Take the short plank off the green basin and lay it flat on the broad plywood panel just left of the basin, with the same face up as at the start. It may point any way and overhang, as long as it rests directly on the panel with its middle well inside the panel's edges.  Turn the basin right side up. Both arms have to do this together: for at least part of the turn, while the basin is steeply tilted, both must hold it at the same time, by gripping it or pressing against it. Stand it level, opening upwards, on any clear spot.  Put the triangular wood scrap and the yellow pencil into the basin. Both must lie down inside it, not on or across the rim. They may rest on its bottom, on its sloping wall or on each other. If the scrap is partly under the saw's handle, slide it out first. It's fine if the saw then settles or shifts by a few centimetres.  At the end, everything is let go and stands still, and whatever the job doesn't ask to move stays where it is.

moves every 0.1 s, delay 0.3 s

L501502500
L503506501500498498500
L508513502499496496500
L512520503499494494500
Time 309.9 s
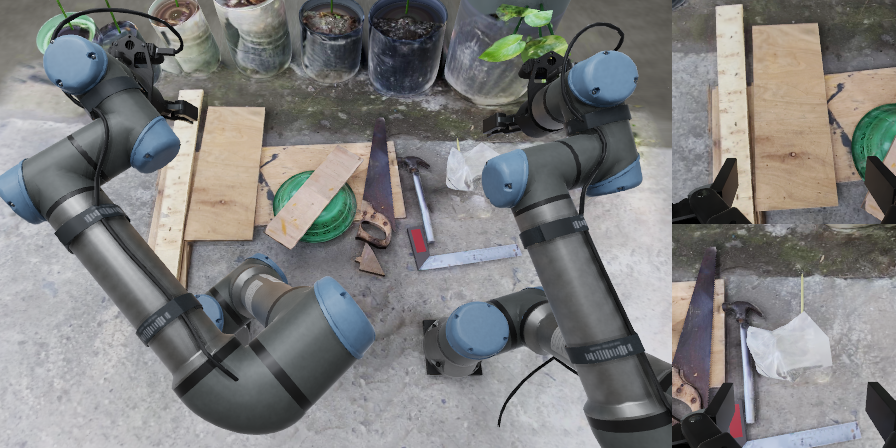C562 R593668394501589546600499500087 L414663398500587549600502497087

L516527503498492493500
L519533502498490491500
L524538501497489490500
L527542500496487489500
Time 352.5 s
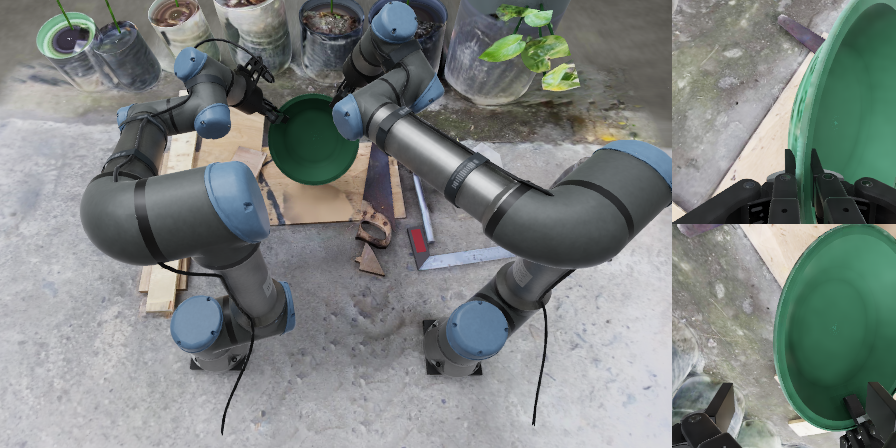C562 R503688442470590532451515414087 L466714445556579525557485419010

R503495496495509498500 L497513498493497498490
R503495496494509497500 L498513497493496498490
R504494495493511497500 L498517496491495498490
R502496496495508498500 L498513497494496499490
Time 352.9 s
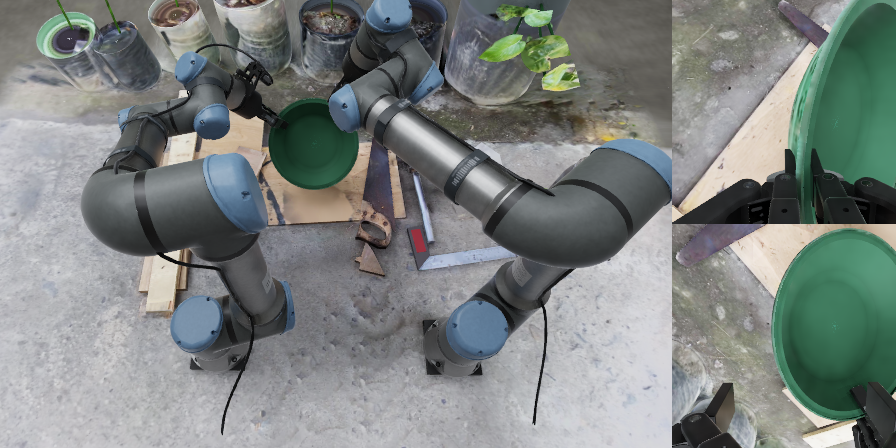C562 R505686440476593529442510419087 L465719444557580520560476423010

R503496495495508498500 L498514496493497498490
R503495495494509497500 L498514496493497498490
R504494495493511497500 L498517495491496497490
R503495496495509498500 L499512497493497498490
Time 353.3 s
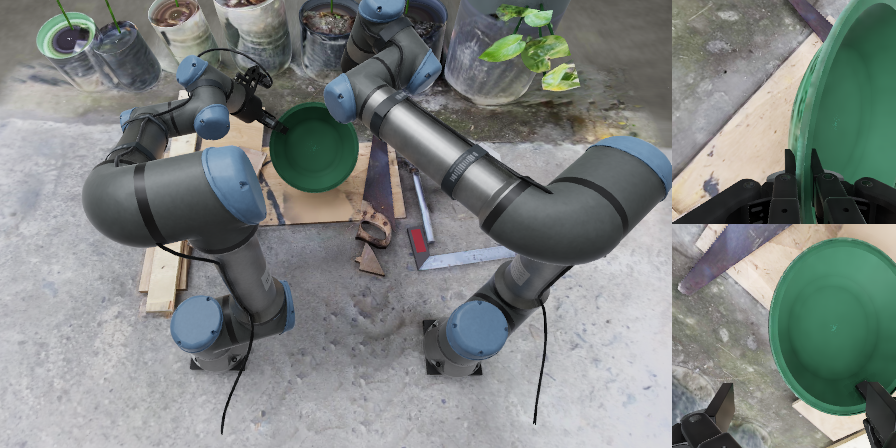C562 R506685438483596523431505427087 L464724442558580515563467430010

R503496496495508498500 L498513496493497498490
R503495496494509497500 L498513496493496498490
R503495496494510497500 L498515495492496498490
R503495496495509498500 L499513495493496498490
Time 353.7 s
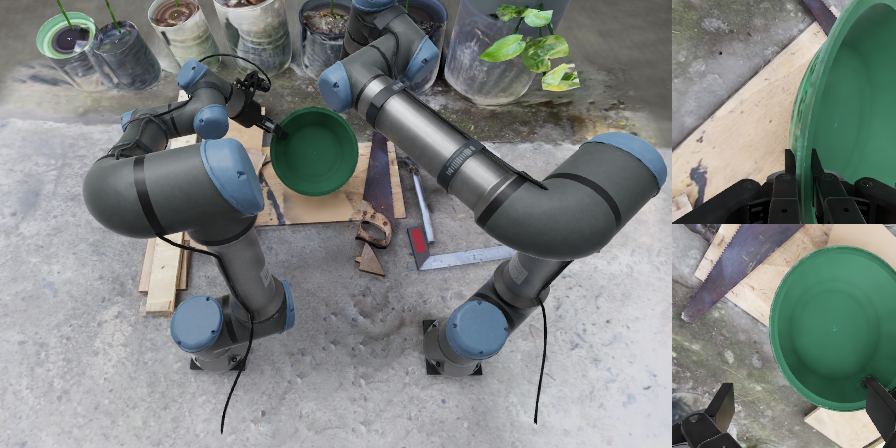C562 R508684437489598517423503436087 L464729441560580510565459436010

R503496496495507498500 L499512496494497498490
R502496496495507498500 L499511496495497498490
R502497497496507498500 L499511496495498499490
R502497497497506498500 L499510496495498499490
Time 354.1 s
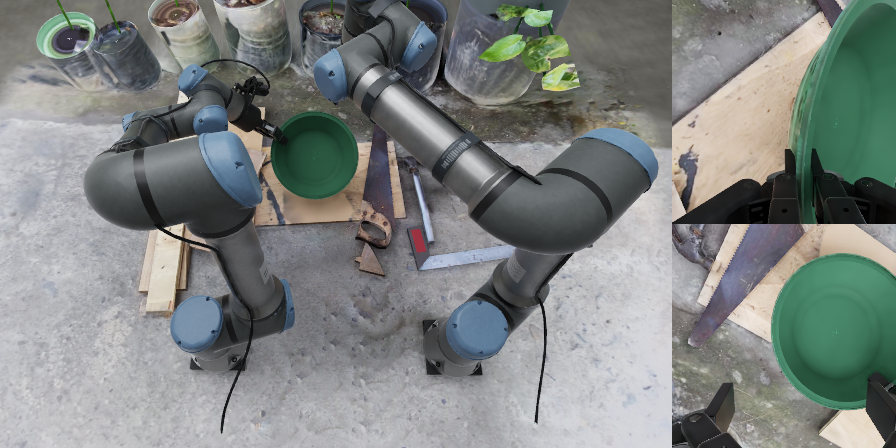C562 R509682435494599511417501445087 L463733440561579506567453442010

R502497497497505499500 L499509496495498499490
R502497498497504499500 L499507497496498499490
R501497498497504499500 L499506498497498499490
R501497499498503499500 L499506498497498499490
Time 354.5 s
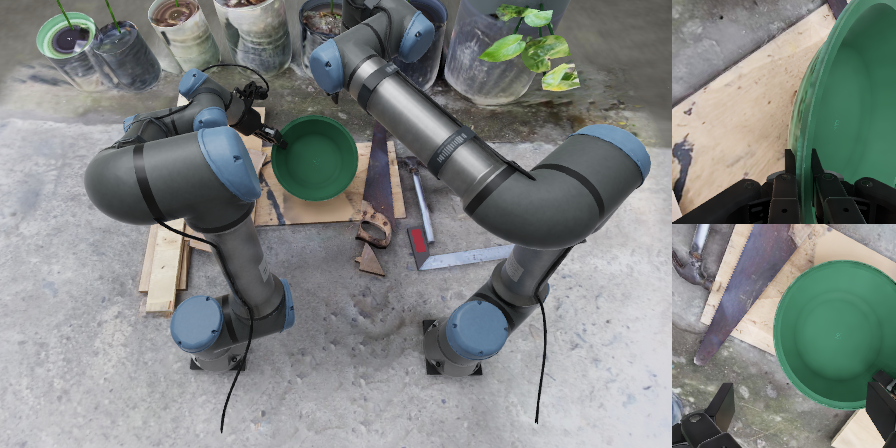C562 R510681434497600507413501451087 L463737438562578503567449447010

R500498499498503500500 L500506497497498499490
R500498499 L500505497496499499490
R501498499499502500500 L500505497497499499490
R501498499499502499500 L499505498497499499490
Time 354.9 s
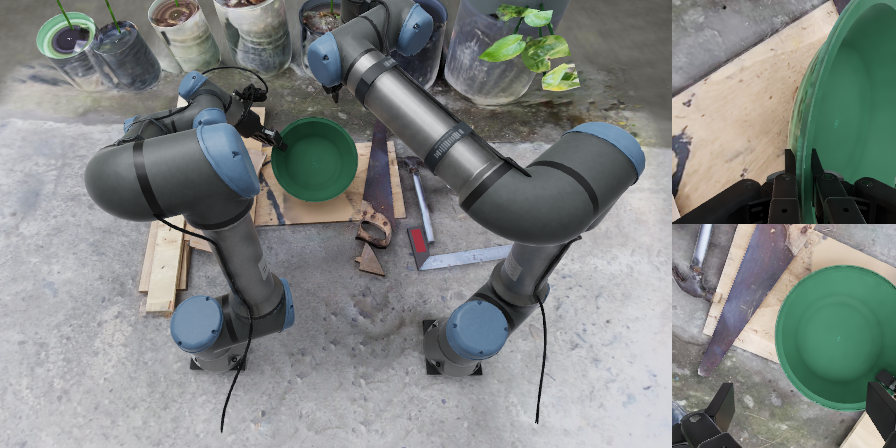C562 R510681433498600504411500455087 L463738438563578502568446450010

R501498499 L499505498
R500498499499502500500 L500504498498499499490
R500498499 L500503499498499500490
R500498499499502500500 L500504498497499499490
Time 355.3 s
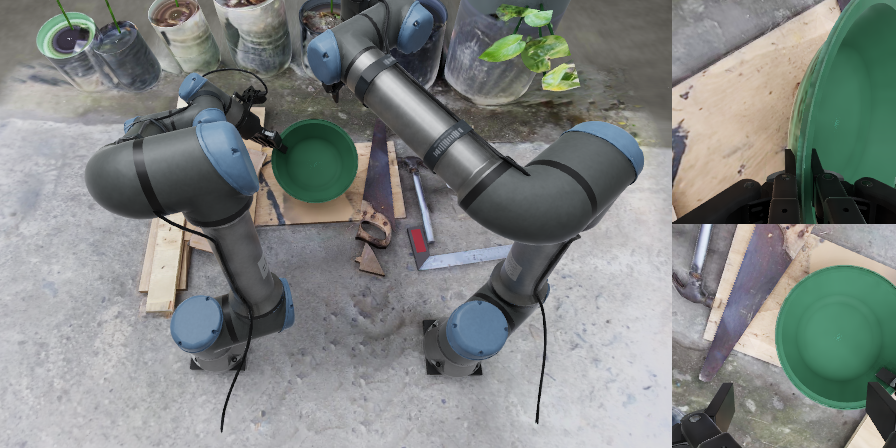C562 R510681433499600503410500457087 L463740437564577500568444452010

R501498499 L500504498
R501499499499502499500 L500503498498499499490
L499503499
R501499499499502499500 L499504498498499500490
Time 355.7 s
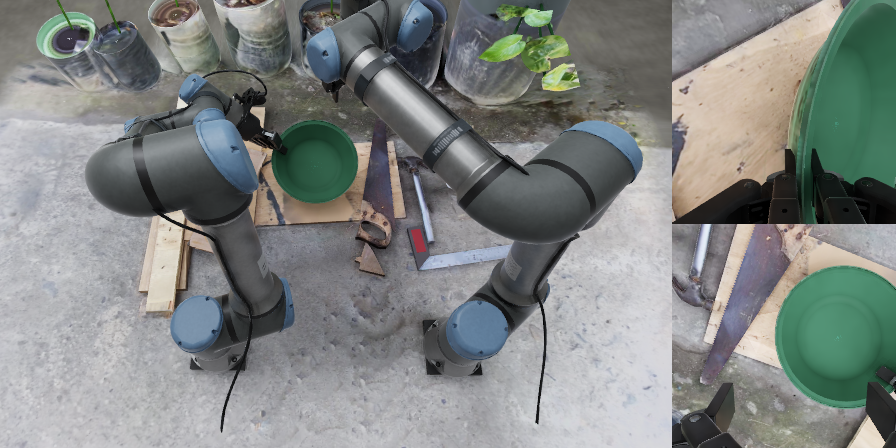C562 R510680433499600502409500458087 L463741437564577499568442454010

L500504498
R500499499498502500500 L500504498498499500490
L500503498498499499490
R501499499 L500503498
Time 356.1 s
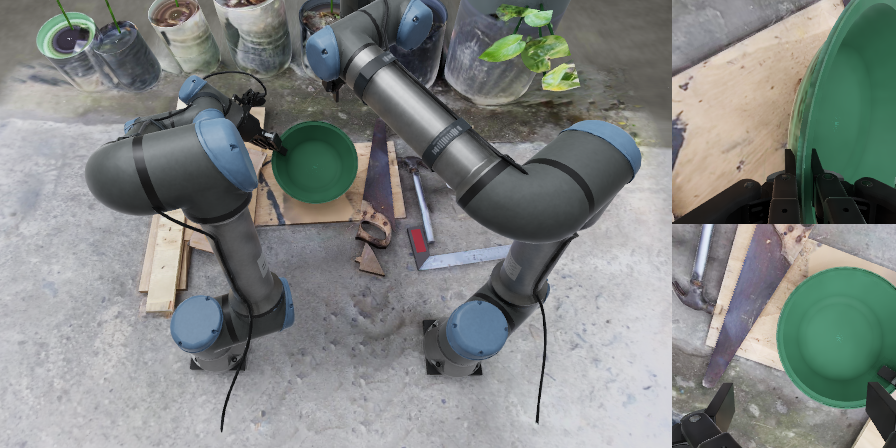C562 R511680433500600502408500460087 L463741436564577498568442456010

R501500500 L500503498
L500502499
hold
hold
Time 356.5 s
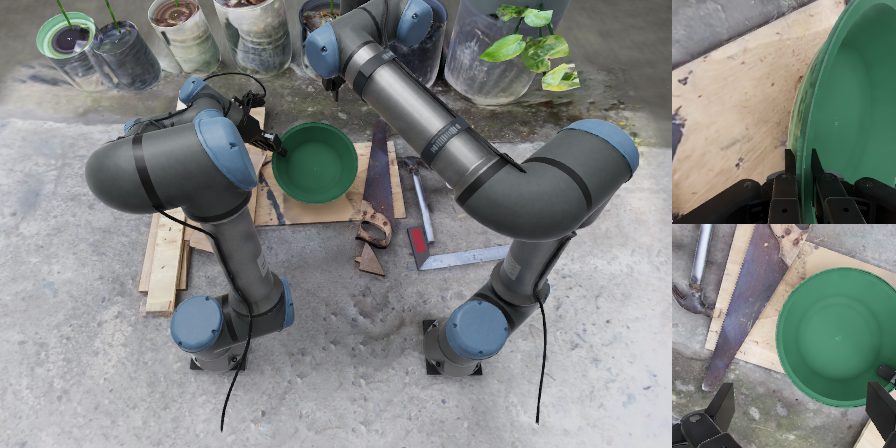C562 R511680433500600500408500460087 L463742436565576498568440458010

hold
L500506496496498499490
L500511494492496498490
L499515492489495497490
L499514493490495497490
L499513493491495497490
L500513493491495497490
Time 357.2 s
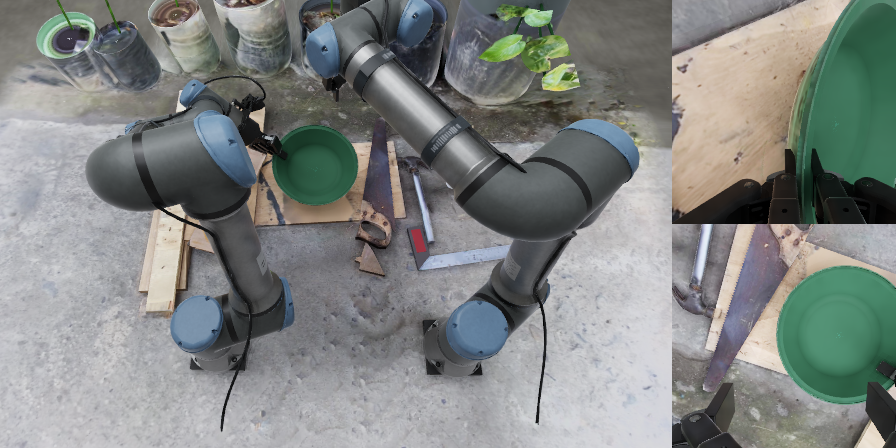C562 R511680432500600500408500461087 L462746434567574493568435467010

L500514491490495497490
L500513492490495498490
L500510494492496498490
L500508495494497498490
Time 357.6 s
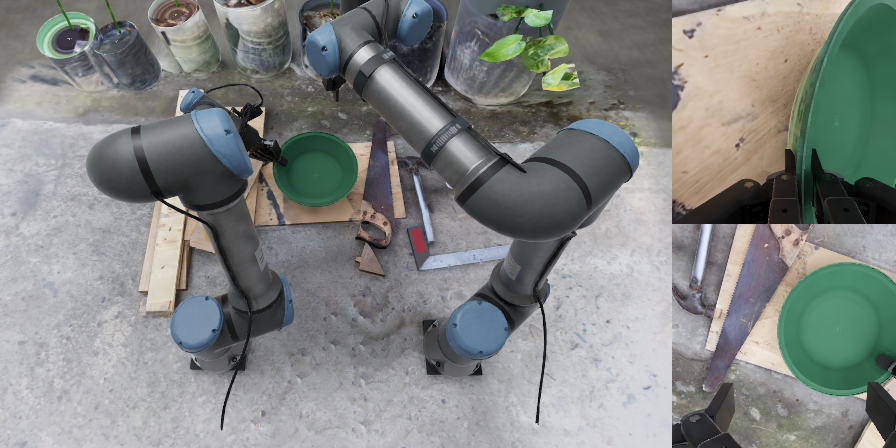C562 R511680432500600500408500461087 L462750431570571489568430477010

L500508497496499499490
L500509498
L500510499
L500509500
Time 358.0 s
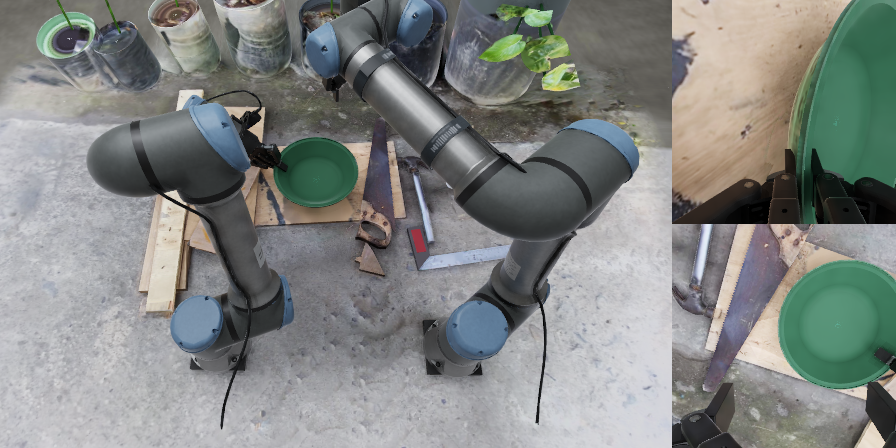C562 R511680432500600500408500461087 L462754429572568486567427486010

L500506499
L500503499
hold
hold
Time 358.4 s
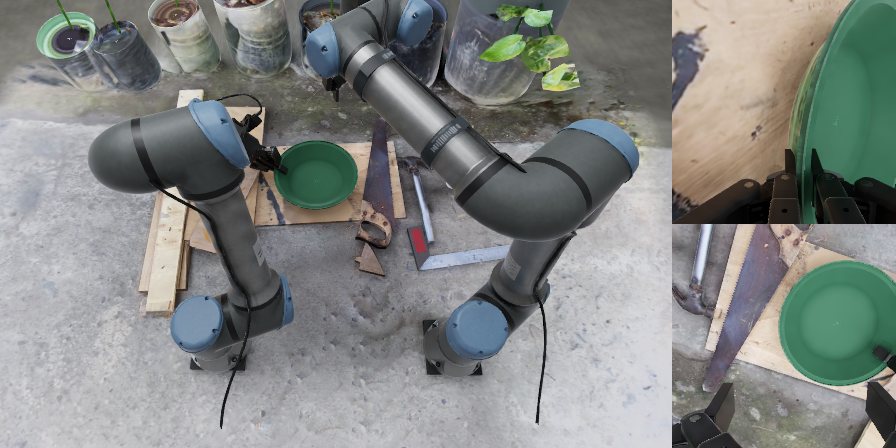C562 R511680432500600500408500461087 L462757429571569486567427487010

L500500500500499500514
hold
L499499500500499500515
L499498501500500500506
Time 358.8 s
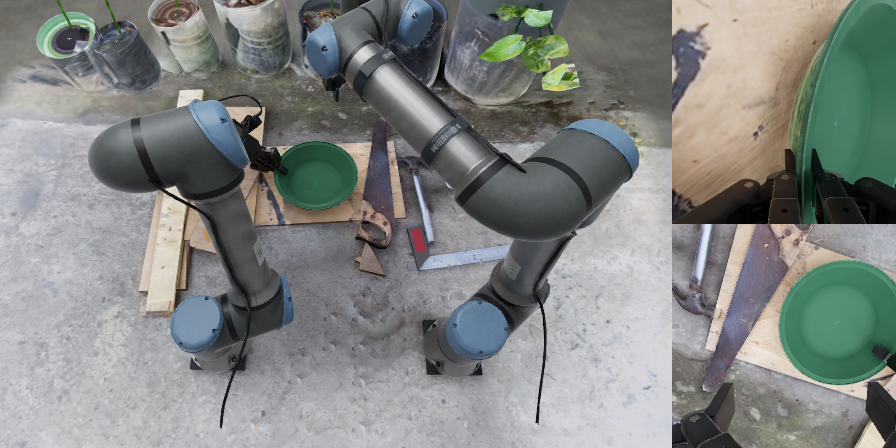C562 R511680432500600500408500461087 L462757429571569486567427487010

L497496501500500500508
L495495502500500500507
L492492501500500500510
L490489502
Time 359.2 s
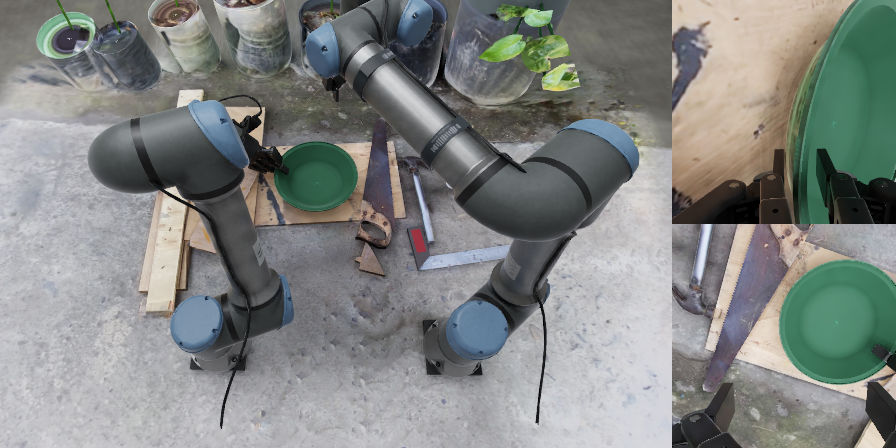C562 R511680432500600500408500461087 L462757429572568486567427487025

L489487502
L488487503
L489488502
L489488502
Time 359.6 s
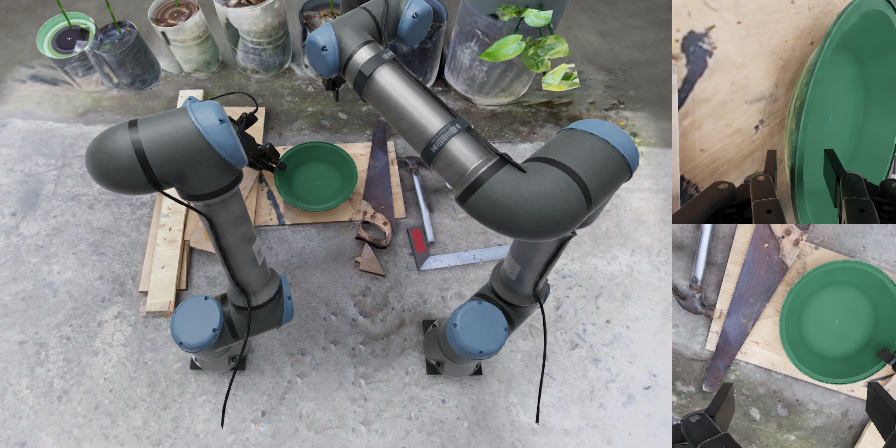C562 R511680432500600500408500461087 L459753430572568486567427487035

L489487502
L489488502
L491487502500500500519
L493487501500500500519
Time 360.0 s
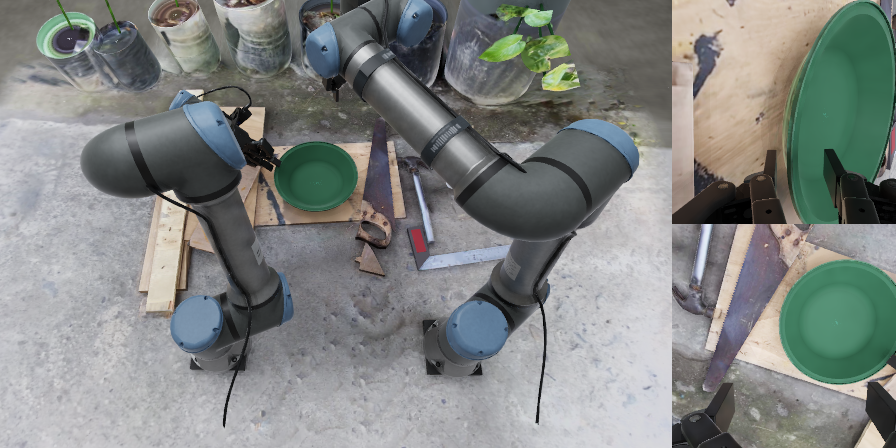C562 R511680432500600500408500461087 L455749431572568486567427487035

L493487502500500500518
L494488501500500500505
L494489501
L495490501
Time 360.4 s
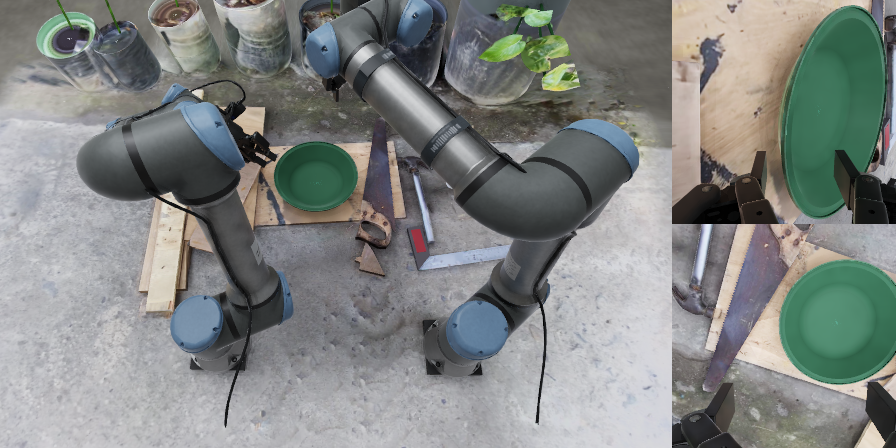C562 R511680432500600500408500461087 L452744431572568486567427487055

L495491501
L496492501
L497493501
L497494501
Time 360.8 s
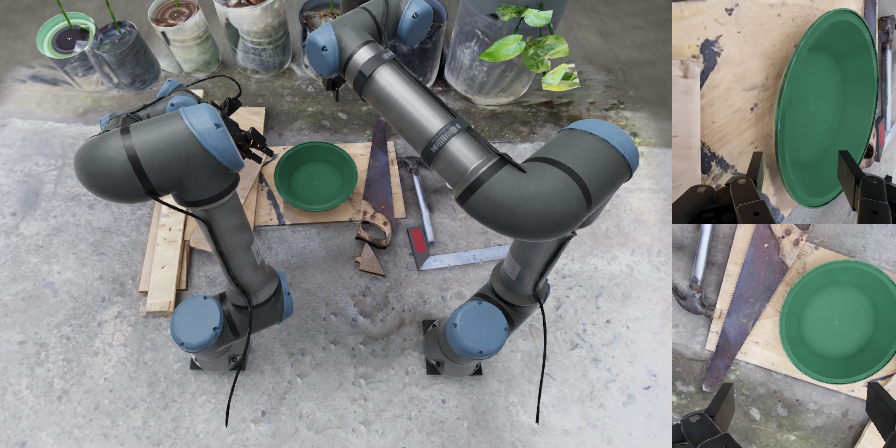C562 R511680432500600500408500461087 L450741431572568485567427487055

L497494501
L497494500
L497495501
L497495500
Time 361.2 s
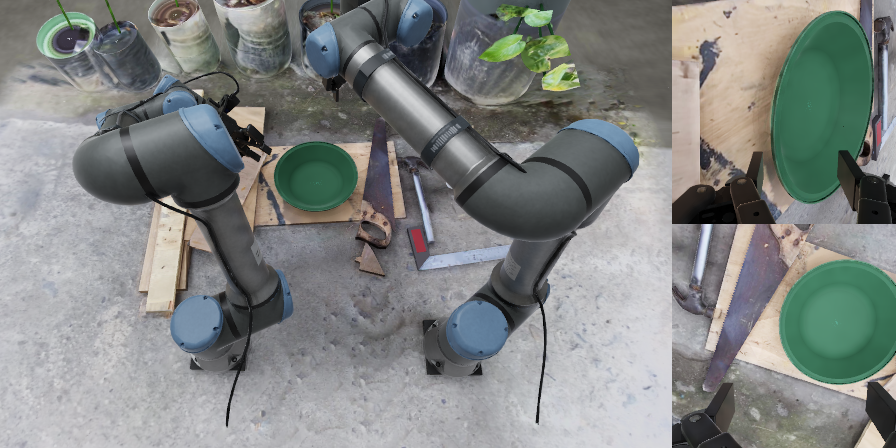C562 R511680432500600500408500461087 L449738432572568485567427487055

L498496501
L499497500
L499498501501500500505
L498497500501500500505
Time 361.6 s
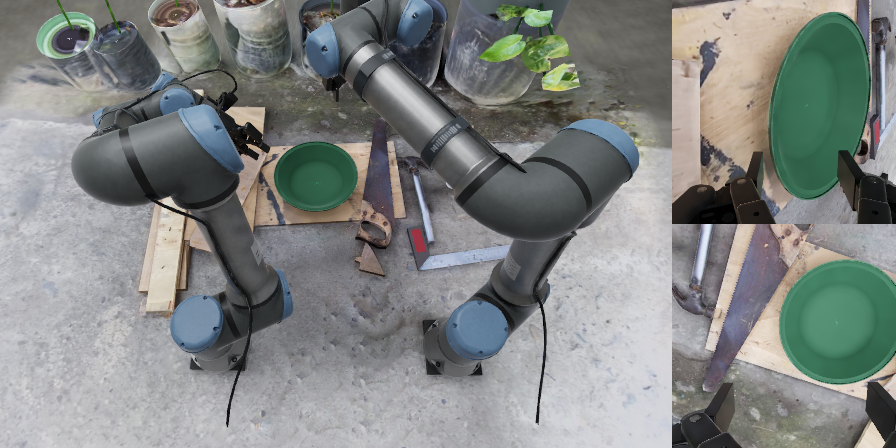C562 R511680432500600500408500461087 L448737432572568485567427487055

L498497500
L499497500
L499497501
L498497501
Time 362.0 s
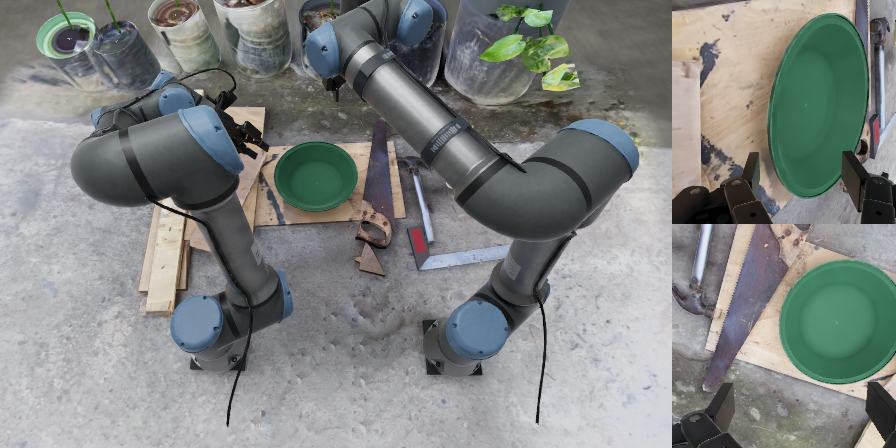C562 R511680432500600500408500461087 L448736432572568486567427487060

L498497500
L498497500
L499497500
L499497501
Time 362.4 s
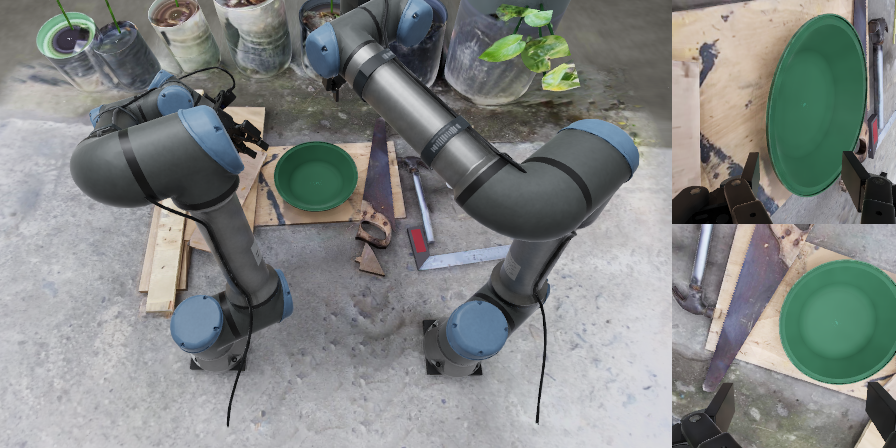C562 R511680432500600500408500461087 L447735432572568486567427487060

L499497501
L498497501
L499498500
hold
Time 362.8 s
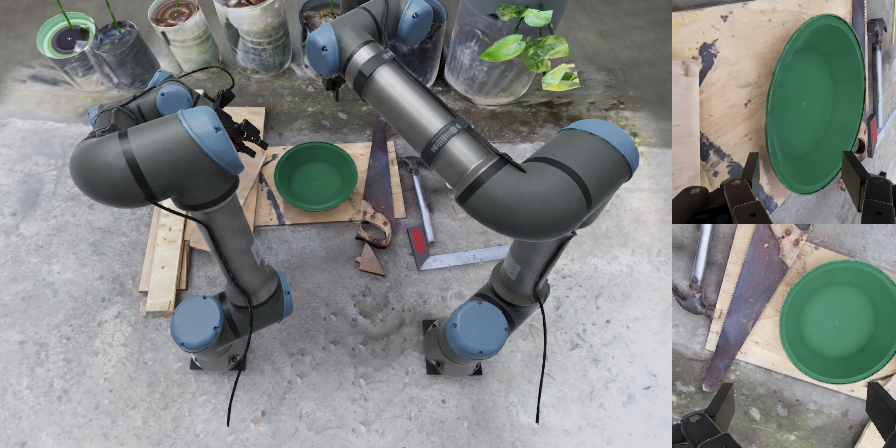C562 R511680432500600500408500461087 L447734432572568486567427487060

hold
hold
hold
R499502498
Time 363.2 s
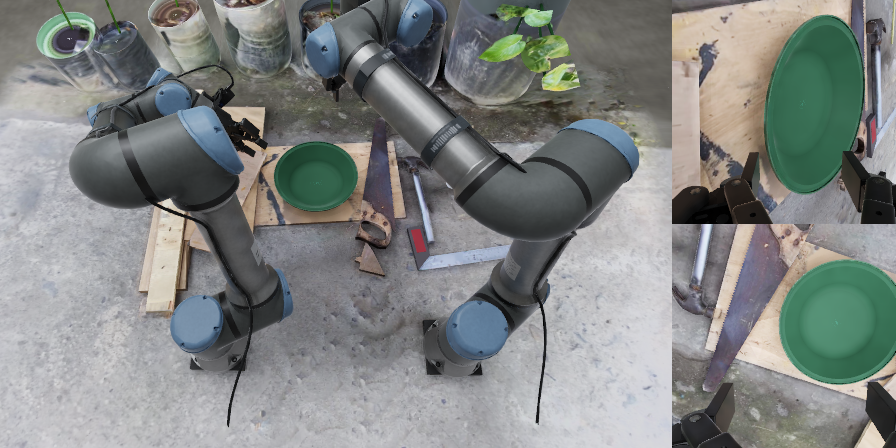C562 R511680432500600500408500461087 L447734432572568486567427487060

R496507493
R493515485
R489521476
R488529467
R487536460
R489543453
R491548448
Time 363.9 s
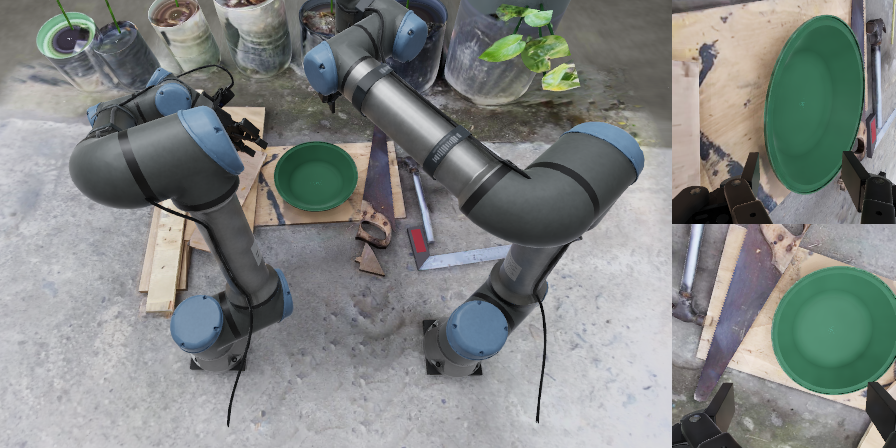C562 R507690423500600500408500461087 L447734432572568486567427487060

R495552443
R500555440
R507557438
R513558438
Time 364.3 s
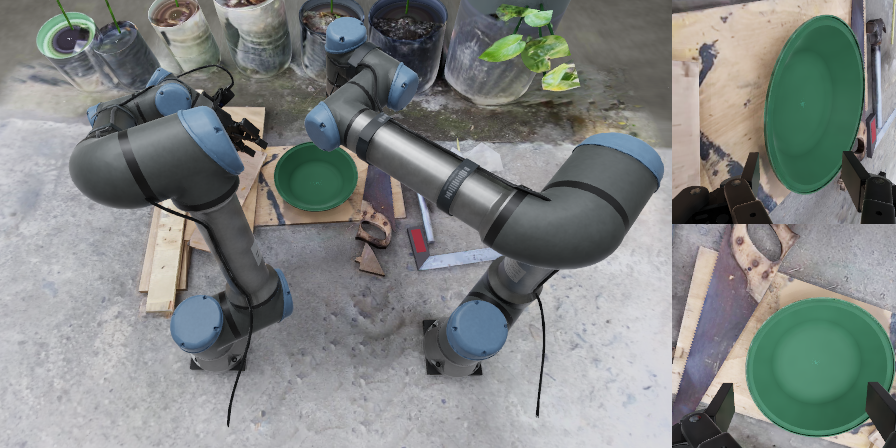C562 R504705407500600500408500461087 L447734432572568486567427487060

R519558439
R523556442
R527554446
R529550452
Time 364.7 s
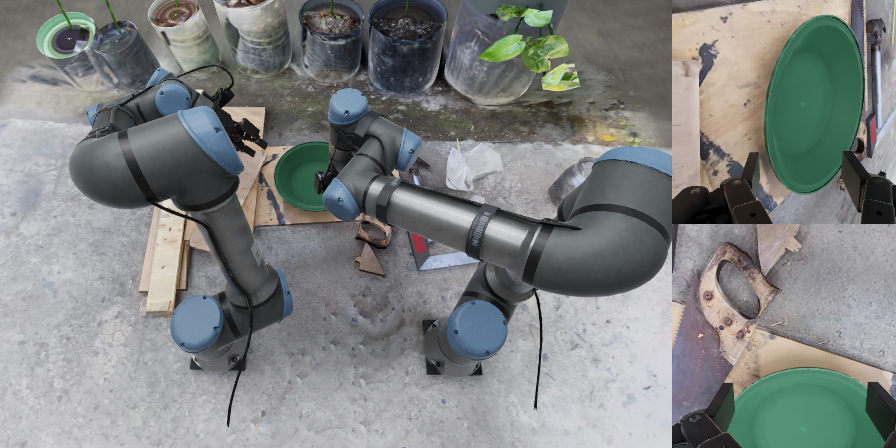C562 R507727384500600500408500461087 L447734432572568486567427487060

R529545458
R528538464
R524531472
R519523480
